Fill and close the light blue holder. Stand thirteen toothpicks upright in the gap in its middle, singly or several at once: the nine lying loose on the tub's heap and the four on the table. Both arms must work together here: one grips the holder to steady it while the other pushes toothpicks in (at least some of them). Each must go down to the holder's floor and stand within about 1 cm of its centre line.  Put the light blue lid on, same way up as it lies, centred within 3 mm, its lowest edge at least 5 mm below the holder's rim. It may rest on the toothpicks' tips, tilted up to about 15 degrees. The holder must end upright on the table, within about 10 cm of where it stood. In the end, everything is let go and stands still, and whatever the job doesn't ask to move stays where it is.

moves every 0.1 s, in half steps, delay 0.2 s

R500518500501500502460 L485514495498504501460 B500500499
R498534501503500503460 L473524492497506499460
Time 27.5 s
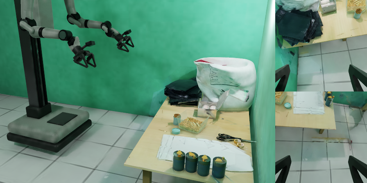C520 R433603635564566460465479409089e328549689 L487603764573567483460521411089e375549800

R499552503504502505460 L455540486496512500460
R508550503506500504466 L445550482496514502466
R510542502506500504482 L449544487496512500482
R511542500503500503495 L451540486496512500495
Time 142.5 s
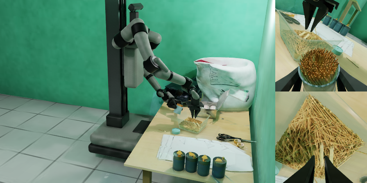C520 R591696660500600501600500506015e520598633 L572695694525505403412460476048e509634783

hold
R504510501500496500500
R504518501500492500500
R504518501500492500500
R505510502
R507506502
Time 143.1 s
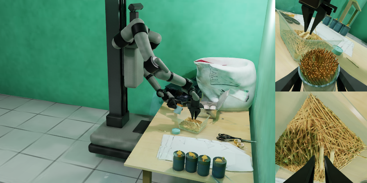C520 R591699660499600500599501511015e520599634 L572695694525505403412460476048e509634783

R506508500
R504512499
R502514499
R504508501
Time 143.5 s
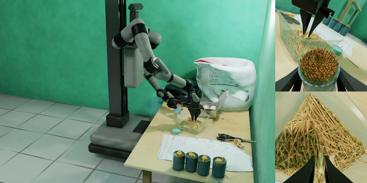C520 R591702660499600500599501512015e521600635 L572695694525505403412460476048e509634783

R505500502
R507496502
R506496500
R506496500
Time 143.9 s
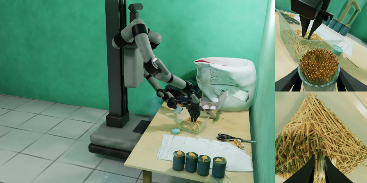C520 R591703660499600500599501512015e521601636 L572695694525505403412460476048e509634783

R506496498
hold
hold
R502502499
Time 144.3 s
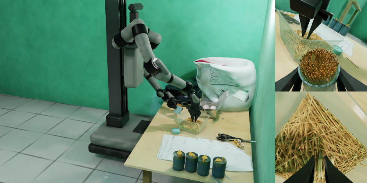C520 R592703660499600500599501511015e521601636 L572695694525505403412460476048e509634783

R502506499
R501510502
R498510505
R498508505
R497508503
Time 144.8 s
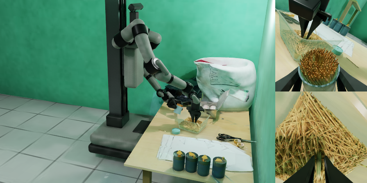C520 R592704659500600500599500511015e522602637 L572695694525505403412460476048e509634783

R497506503
R499504503
R499504503
R497504503
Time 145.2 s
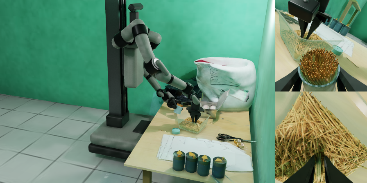C520 R592705659500600500599500511015e522602637 L572695694525505403412460476048e509634783

R495504504
R495504504
R495504504
R497502503
R497502503
R497502503
R495502504
R495502504
R497502503
R496502501500500500495
R497502503500500500495
R497502503500500500495
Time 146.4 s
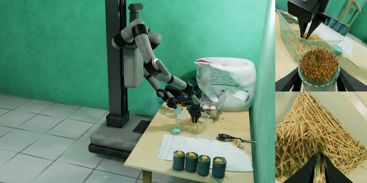C520 R593705660500600500599500512013e522602638 L572695694525505403412460476048e509634783

R494502502501500502495
R494502502501500502495
R494502502501502502495
R496502501501502502495
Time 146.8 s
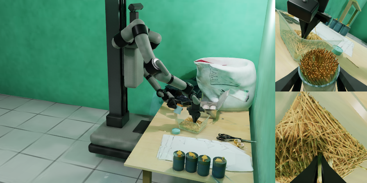C520 R593705660501600500599499512005e522602638 L572695694525505403412460476048e509634783

R496502501
R495482504500500500506
R496464506502502499500
R495450515511510496500
R498444505517518494500
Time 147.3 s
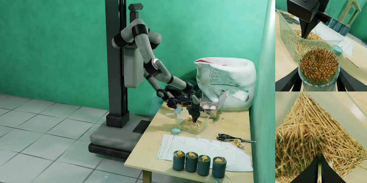C520 R591703663501600503599499512005e520602636 L572695694525505403412460476048e509634783

R499450504519522489500
R502456510521526486500
R496464518524524489500
R489468523526524490500
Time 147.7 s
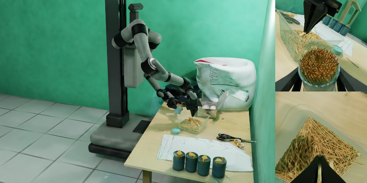C520 R590693669510598519600491495005e513600629 L572695694525505403412460476048e509634783

R492466518524526489500
R494466517524524489500
R492466520524524489500
R490466519524524489500
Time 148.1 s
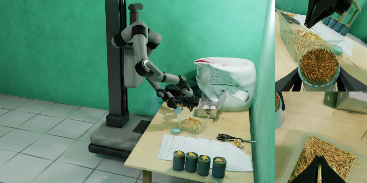C520 R588688675520592534597487479005e506602626 L572695694525505403412460476048e509634783

R489468521526524489500
R489470521524524489500
R485470524524524489500
R484466527526524489500
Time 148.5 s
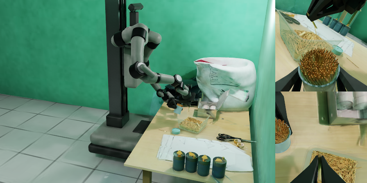C520 R586681683536581547590485458005e496605624 L572695694525505403412460476048e509634783

R482468526526522490500
R478470527526522490500
R477468532526522489500
R476470532526522489500
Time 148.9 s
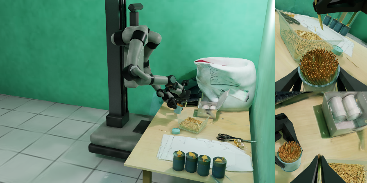C520 R582675690549568554580488442005e487609624 L572695694525505403412460476048e509634783

R477472532526522489500
R480476526524522489500
R489484517514514493500
R500492513512512493500
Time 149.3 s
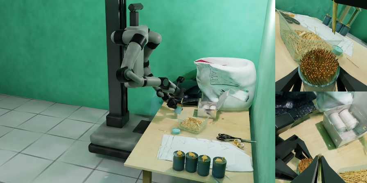C520 R577671697561555556571493430005e480612626 L572695694525505403412460476048e509634783

R512492515514512491500
R511496519514512493500
R510496509509508497500
R515494501505506496500
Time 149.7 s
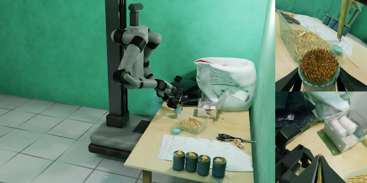C520 R576671701567548556565498424005e476616629 L572695694525505403412460476048e509634783

R521496499502506495500
R520498503505506496500
R518498504505506496500
R520498501504506494500
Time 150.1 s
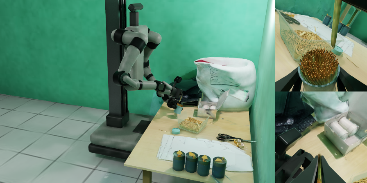C520 R577672703570545556562500422005e476619632 L572695694525505403412460476048e509634783

R516496498502504495500
R513494495
R512490491
R512490491
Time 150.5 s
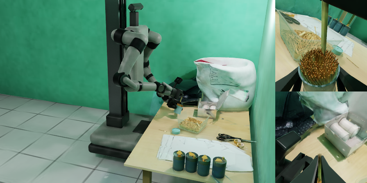C520 R579673704571543555561502420005e476621634 L572695694525505403412460476048e509634783

R510492492
R510492492
R508492493
R507494495
R505496496
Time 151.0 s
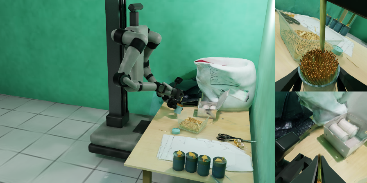C520 R579673703572543555560501420005e476621634 L572695694525505403412460476048e509634783

R503496497
R502496499
hold
hold
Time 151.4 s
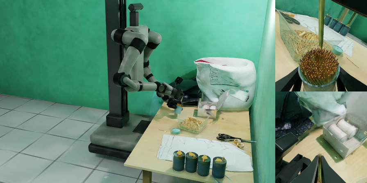C520 R580672703572542555560500420005e476621634 L572695694525505403412460476048e509634783

R497506499
R494516496
R491524493
R488526496
R481530501
R481532501
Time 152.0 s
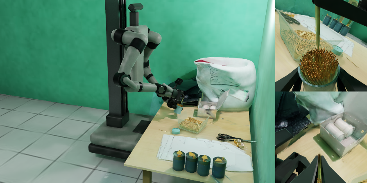C520 R580675700574542553559499419005e476621634 L572695694525505403412460476048e509634783

R483526500
R488516502
R491514503
R490516502
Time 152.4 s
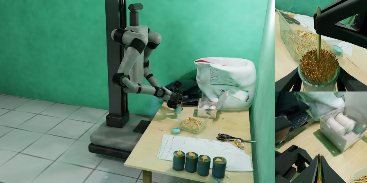C520 R578679700573542553559499419005e475622634 L572695694525505403412460476048e509634783

R487518500
R487518500
R488518502
R490514502
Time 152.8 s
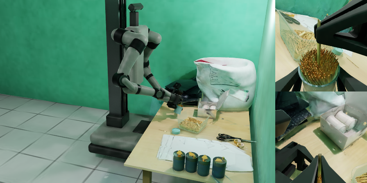C520 R577682699573542554559499420005e474622635 L572695694525505403412460476048e509634783

R492508503
R493504505
R493504505
R494504506
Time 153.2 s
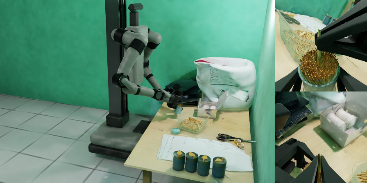C520 R576683699573542554559499420005e474622635 L572695694525505403412460476048e509634783

R493504505
R493504505
R496502506
R497500503
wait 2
R499498503500498500515
R498498501500498500515
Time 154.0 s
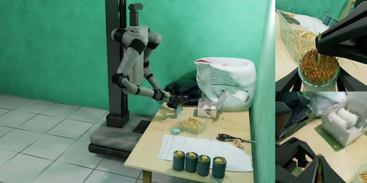C520 R576684699573542554560500420005e474623635 L572695694525505403412460476048e509634783

R500498500500500500510
hold
hold
hold
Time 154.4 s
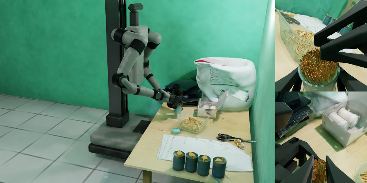C520 R576684699572542555560500420019e474622635 L572695694525505403412460476048e509634783

hold
R495482493
R489466487498498501500
R492468473489492506500
R500484460479486512500
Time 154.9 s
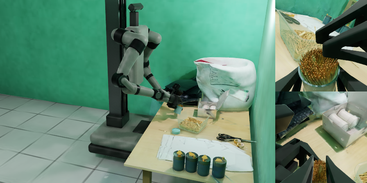C520 R575680699572541556561500421019e474620633 L572695694525505403412460476048e509634783

R515494454472480512500
R522502460472478512500
R521510465472478512500
R523512464472478512500
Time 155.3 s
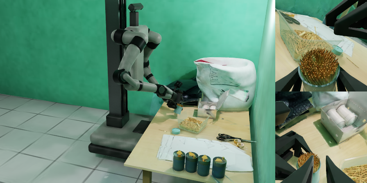C520 R577679691561556556571493429019e478614627 L572695694525505403412460476048e509634783

R523512464472478512500
R528504466472476512500
R528506464472478512500
R529506464472478510500
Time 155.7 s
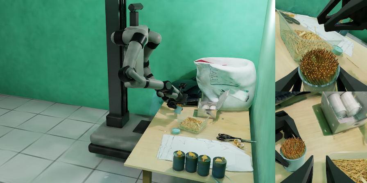C520 R581682683544573551583487446019e488608624 L572695694525505403412460476048e509634783

R526508465472478510500
R526506465472478512500
R528504464472478512500
R529504464472478510500
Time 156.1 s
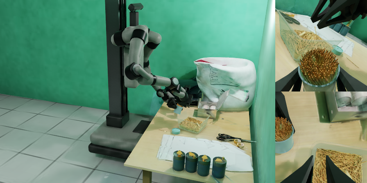C520 R584685677532584543591486461019e496605623 L572695694525505403412460476048e509634783

R528504466472478512500
R528504466472480512500
R530502466474480510500
R528504466474478510500
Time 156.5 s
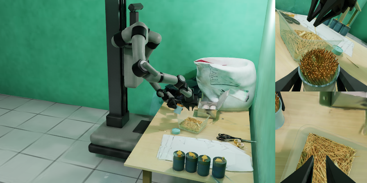C520 R589688669518594530597488479019e506601625 L572695694525505403412460476048e509634783

R526506467472476512500
R528504471474476511500
R528504477477478508500
R521508482479482508500
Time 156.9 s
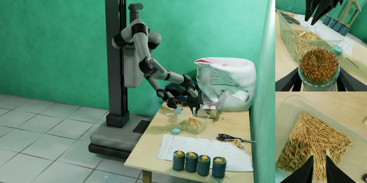C520 R594691660505599511600495497019e516597629 L572695694525505403412460476048e509634783

R514508491486488507500
R508508499493492505500
R505510502496494501500
R501512502
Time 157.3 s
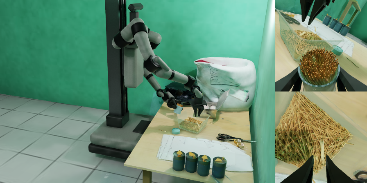C520 R596693658501600503600499505019e521597633 L572695694525505403412460476048e509634783

R499514504
R499516504498498501500
R498518505
R500512506
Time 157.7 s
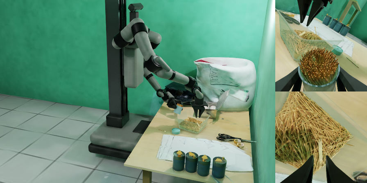C520 R597695657500600500600500506019e522598635 L572695694525505403412460476048e509634783

R502506506
R502500506
R503500503
hold
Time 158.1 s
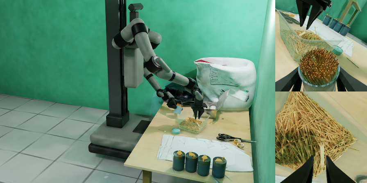C520 R596697658499600500600501506019e523598636 L572695694525505403412460476048e509634783

R503500503
hold
hold
hold
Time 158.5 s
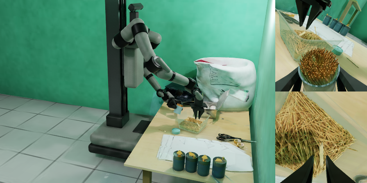C520 R596697658500600500600500506019e523599636 L572695694525505403412460476048e509634783

R503510501500496500500
R507522502
R503516503
R502514506
R503514501
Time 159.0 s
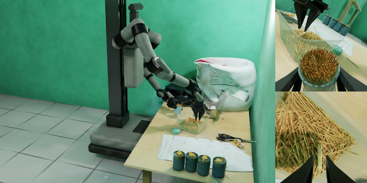C520 R597700657499600500600501508019e524600638 L572695694525505403412460476048e509634783

R501514502
R498510501
R500508500
R503506501
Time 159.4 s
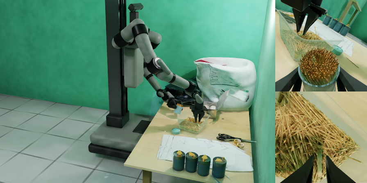C520 R597703658500600500600500508019e524602639 L572695694525505403412460476048e509634783

R503508501
R501508502
R501506502
R501506502
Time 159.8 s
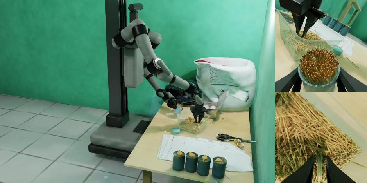C520 R597705658500600500600500508019e525602641 L572695694525505403412460476048e509634783

R500504500
hold
hold
hold
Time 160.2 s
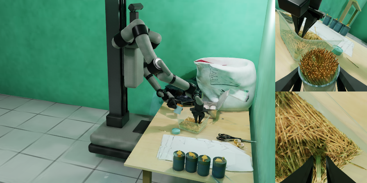C520 R598705658500600500600500508019e525603641 L572695694525505403412460476048e509634783

R498502501500500500495
R498502501500500500495
R498502501500500500492
R496502501501500502494
R496502501501500502495
R496502499499500503495
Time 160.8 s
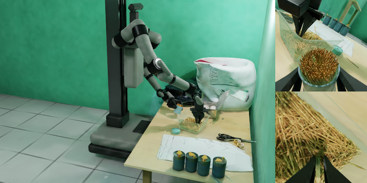C520 R598705658500600500600500509009e525603641 L572695694525505403412460476048e509634783

R497500499498500501495
R497500499500500500495
R497500499500500500495
hold
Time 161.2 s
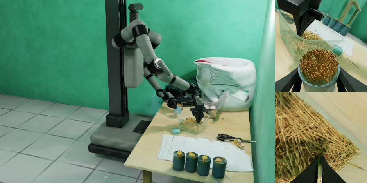C520 R598705658500600500600500509005e525603641 L572695694525505403412460476048e509634783

R498478505502500499506
R498458507504502499500
R494442513511512496500
R496432512518520491500
R493438515523524487500
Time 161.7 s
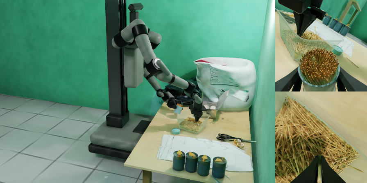C520 R596699664503600508600497504005e521601636 L572695694525505403412460476048e509634783

R489448517523526487500
R486452520526526489500
R484454525528526490500
R484454525526526489500
